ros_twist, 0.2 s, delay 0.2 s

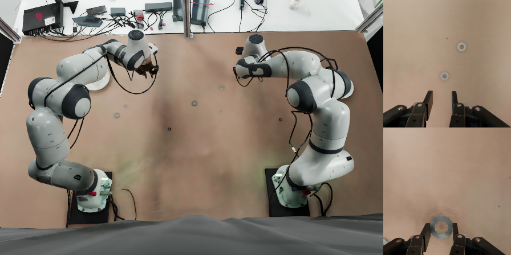R 620 -327 49, 1 -2 -100, -2 -100 2, 36. L 601 241 110, 1 1 -100, 2 -100 -1, 31. Camera -143 -3 1309, 33 0 -95, -2 -100 -1

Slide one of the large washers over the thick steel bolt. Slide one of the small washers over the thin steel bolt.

right_twist: {linear: {x: 0.002, y: 0.001, z: 0.001}, angular: {x: 0.00, y: 0.00, z: 0.00}}
right_gripper: {position: 0.000}
left_twist: {linear: {x: -0.002, y: -0.001, z: -0.065}, angular: {x: 0.00, y: 0.00, z: 0.00}}
left_gripper: {position: 0.031}
